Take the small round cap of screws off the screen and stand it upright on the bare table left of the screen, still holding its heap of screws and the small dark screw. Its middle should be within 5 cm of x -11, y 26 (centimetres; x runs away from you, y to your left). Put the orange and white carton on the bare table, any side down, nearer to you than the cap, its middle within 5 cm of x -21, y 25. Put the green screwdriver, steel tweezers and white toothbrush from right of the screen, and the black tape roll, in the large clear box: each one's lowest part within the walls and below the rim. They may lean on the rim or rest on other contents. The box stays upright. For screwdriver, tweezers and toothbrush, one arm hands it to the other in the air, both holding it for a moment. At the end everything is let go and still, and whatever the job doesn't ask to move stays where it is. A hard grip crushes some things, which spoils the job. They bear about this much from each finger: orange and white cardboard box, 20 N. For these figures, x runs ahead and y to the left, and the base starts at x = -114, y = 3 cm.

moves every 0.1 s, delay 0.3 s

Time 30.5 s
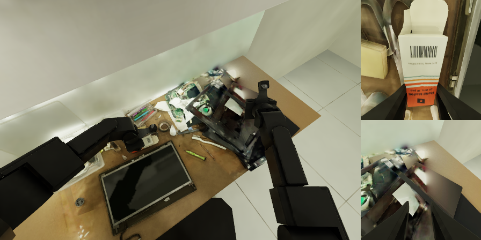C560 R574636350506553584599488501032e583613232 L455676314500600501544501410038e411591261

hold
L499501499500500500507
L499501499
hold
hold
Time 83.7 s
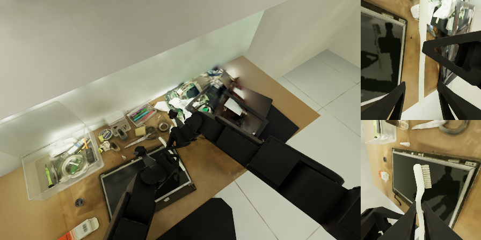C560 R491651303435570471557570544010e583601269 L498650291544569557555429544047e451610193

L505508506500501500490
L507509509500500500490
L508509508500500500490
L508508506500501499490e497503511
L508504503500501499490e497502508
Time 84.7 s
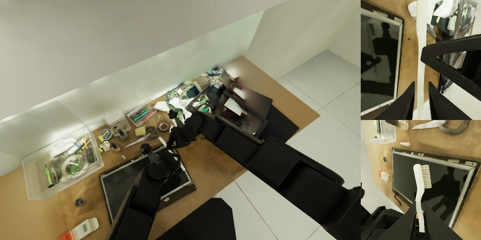C560 R491651303435570471557570543010e583601269 L501654295544569557555429543017e451612198

L500499500500500500495
L499500500500500500495
L500500499500500500495
R500500499501499500531 L499500500500500501505
R500500499500499500531
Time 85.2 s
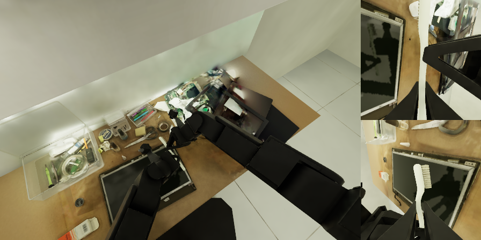C560 R491651303435570471557570543010e583601269 L501654295544569557555429544009e451612198

R500500500500500499524
R500500500500500500505
hold
hold
hold
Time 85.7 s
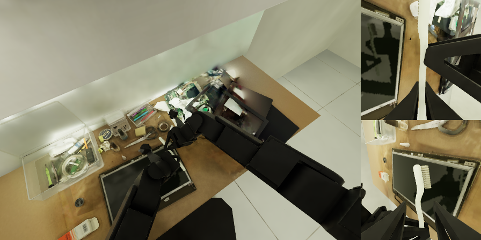C560 R491651303435570472557570543040e583601269 L501654295544570557556429544008e451612198

R502498501 L498500500
R504495502 L496500500
R512492504501501499500 L486500500499500502500
R519488506503501499500 L476500501498500504500
R531486507505503498500 L460496504498500506500
R543489507505506496500 L449493507498500507500
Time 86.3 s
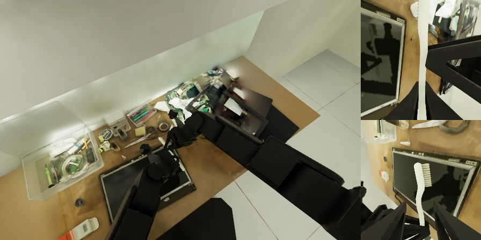C560 R491651303435570471557570543040e584601268 L500655294544571556556430544008e450612198

R549491500507506495500 L437491510498500510500
R550495495509507494500 L432491510497500511500
R550495493510507494500 L431490510497500510500
R551495493510507494500 L431491509497500511500
R551494493510508494500 L432492508497500511500
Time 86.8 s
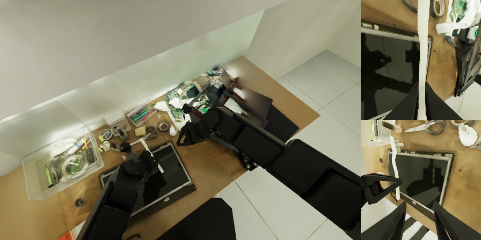C560 R506645305437575482563564545040e596598264 L478656293535581548566442549008e436609200

R553494493510508493500 L433492507496500510500
R552494492510508493500 L431494507496499511500
R552494493511508493500 L431494508496500511500
R547495493509507494500 L431497505494500510500
R543496493507506494500 L429497504494499510500e473480507
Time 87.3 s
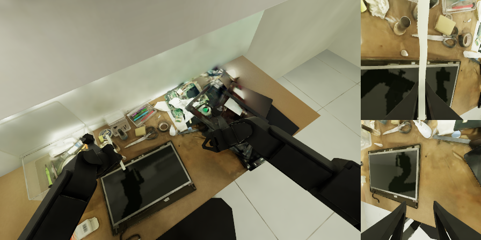C560 R529643303444583505575549544040e614593250 L444652295520589540576460552008e415601204

R535496496507505494500 L430498500495499510500e477480503
R529496495505504495500 L433501496495499510500
R518498496503502497500 L433505485494500509500
R511499498e504497492 L433507478494499509500
R507499500 L438514467493498508500
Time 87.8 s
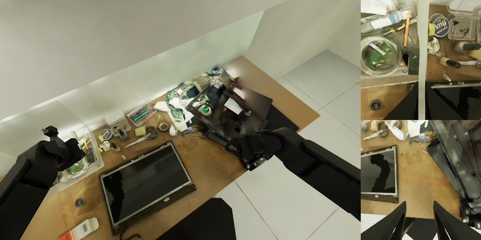C560 R548641301452585523584536541040e626586239 L411650296503595532582480553008e399590207

R504500500 L444520461493498506500
R504500499 L455525465493498505500
R504500499 L463526471494498504500
R502500499 L477531480496499502500
R502500500 L485536483497498501500e509512502
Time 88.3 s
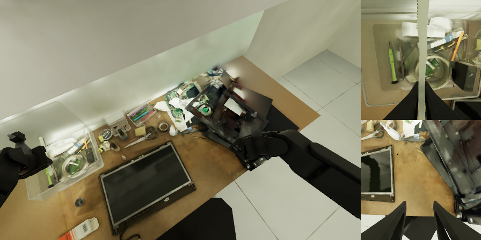C560 R551640301454585525585534541040e628585236 L382653288490596525585495553008e390579205

R502500500 L494536488497498500500e512517505
L504535496499498498500
L510530499500499497500
L507526496499498498500
L506519497
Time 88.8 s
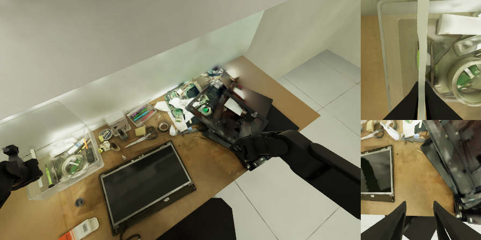C560 R551640301454585525585534541040e628585236 L370665281484596522584502554008e390580205

L509515499
L509510500
L509507500
L509506500
L509506500
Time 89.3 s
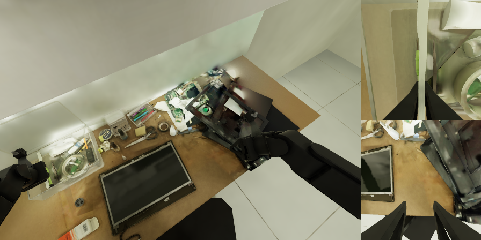C560 R551640301454585525585533541040e628585236 L370673281484597521584502555009e393584208

L509506500
L507505500
L503502501
hold
hold
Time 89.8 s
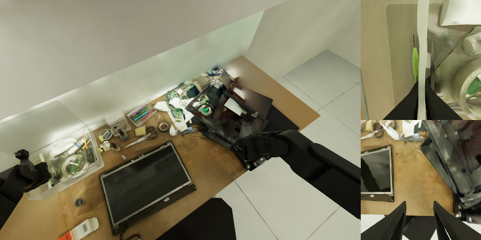C560 R551640301455585525585533541040e628585236 L372674281485597521584501555009e394584208

hold
hold
L501501500500500499521
L501500500500500499521
L500495500500500500514
L500490500
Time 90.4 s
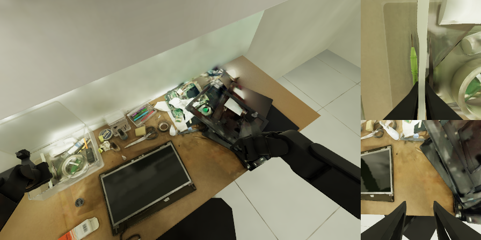C560 R551640301455585525585533541040e628585236 L372674281486597521584500555012e394585208

L501479499
L500467500
L507462500500504501500
L509459504499507502500
L524464515500511502500
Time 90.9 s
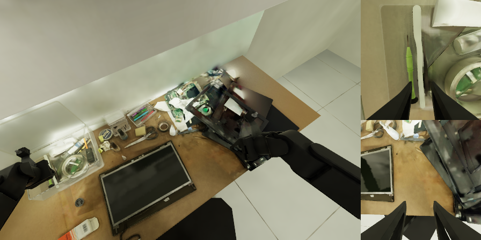C560 R551640301455585525585533541040e628585236 L374671282487597521583499555027e394584207

L533471519500513502500
L547483524500515500500
L553490531500517500500
L558491538501517500500
L560494536501516500500e513519530
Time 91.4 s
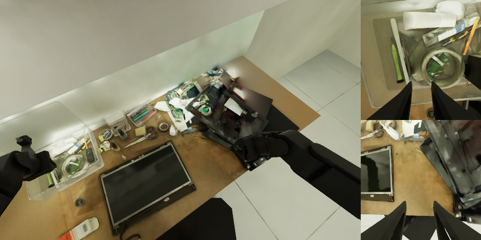C560 R551640301455585525585533541040e628585236 L388657287489598519591501542027e392582208

L565499531500517498500e518522530
L566500530499517497500
L561497531499516498500
L559496533500516499500
L559499531500516499500
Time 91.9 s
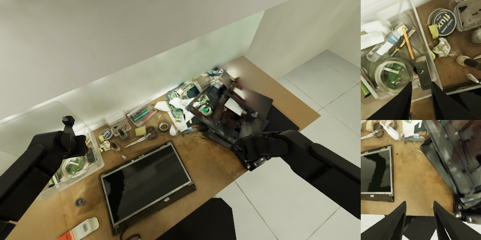C560 R551640301455585525585533541040e628585236 L412655303493598521598503517027e396588221

L559501528498516499500
L556502527498516500500
L556501530499515500500
L555502528498515500500
L555503528497515500500
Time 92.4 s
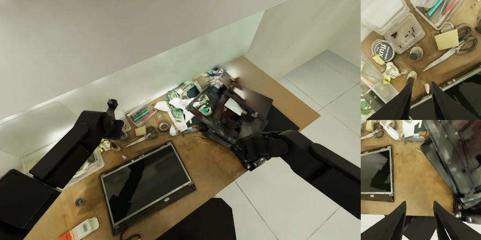C560 R551640301455585525585533541040e628585236 L443653320501598521599501488027e406595241

L546508525498513501500
L540513523498511501500e527495537
L527523515497508501500e523495529
L519529512498505501500
L508534505497502501500
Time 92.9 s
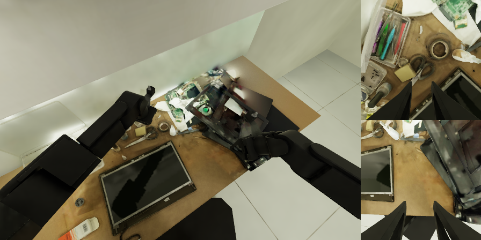C560 R551640301455585525585533541040e628585236 L471653335507598519593500462027e421597262

L503536500497501502500
L497530501498499502500
L497524500
L498513500
L499506499
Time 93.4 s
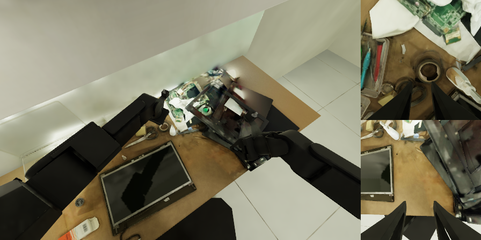C560 R551640301455585525585533541040e628585236 L479666341509598518590500455027e431596271

hold
hold
hold
hold
hold
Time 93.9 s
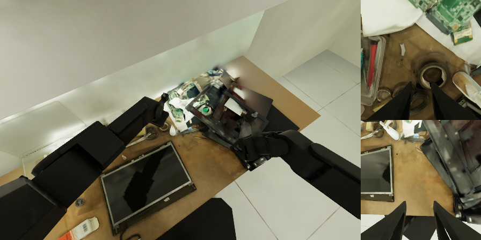C560 R551640301455585525585533541040e628585236 L479671341508598516590500456027e434596273

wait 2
L500502500
L500504501
L500508501
L500511502
L499512502
L498513501
L498511501
L498509500
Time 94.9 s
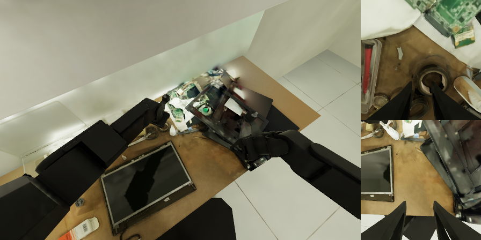C560 R551640301455585525585533541040e628585236 L480674342509598517590500456027e435596274

L498505500
L499502500
hold
hold
hold
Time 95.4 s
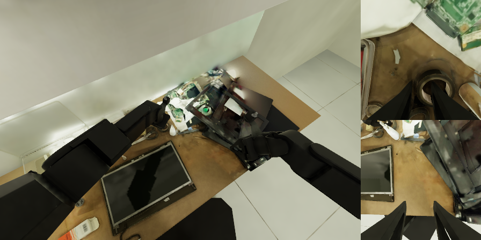C560 R551640301455585525585533541040e628585236 L479678343508598516590500456028e438596276

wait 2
L499500500500500500494
L499500500500500500494
L499500500500500500488
L499500500500500500488
L499500500500500500490
L499500500500500500493
L499500500500500500494
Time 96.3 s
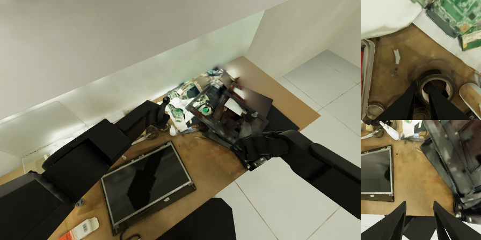C560 R551640301455585525585533541040e628585236 L480678343508598516590500456015e438596276

L499500500500500500494
L499500500500500500495
L499500500500500500504
L499498501
L499496502
L499492505
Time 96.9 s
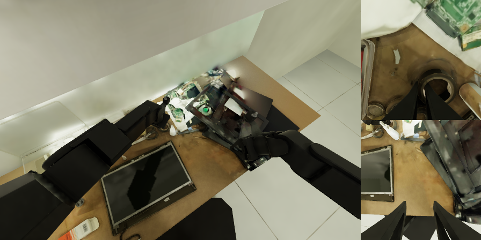C560 R551640301455585525585533541040e628585236 L480678343508598516590500456010e438596276

L499487508
L499476511
L499469510
L490463503
L482460496
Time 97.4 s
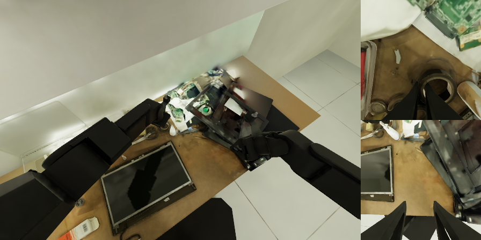C560 R551640301455585525585533541040e628585236 L480675343507599514589500455010e437595276

L475465480502496499500
L474475463500494499500
L469491444498491499500
L465496442499489499500
L462499441500487499500
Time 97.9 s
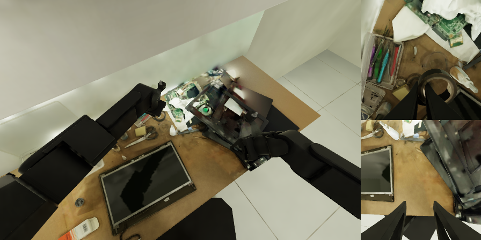C560 R551640301455585525585533541040e628585236 L475656343506598517591502458010e427594271

L461501441500485500500
L461503439499485500500
L461503439499486500500
L456502444500486500500e469486446
L453502449500485501500e469481450
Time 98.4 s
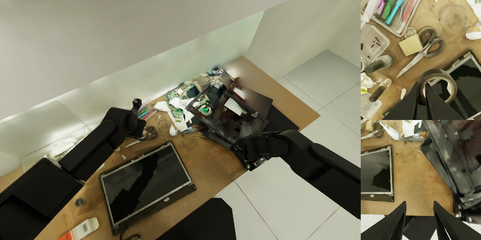C560 R551640301455585525585533541040e628585236 L458654317503598517598500481010e411597246

L446501458499486502500
L445501465499486500500
L436500473498486502500
L431500479498487502500
L427500485499487503500
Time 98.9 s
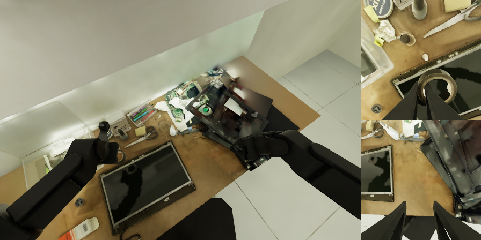C560 R551640301455585525585533541040e628585236 L435655293500598519599498510010e398590221

L424503484497486504500
L424504482497486503500
L424503482497486503500e490482482
L424504481496485503500e492485485
L428506481497485502500
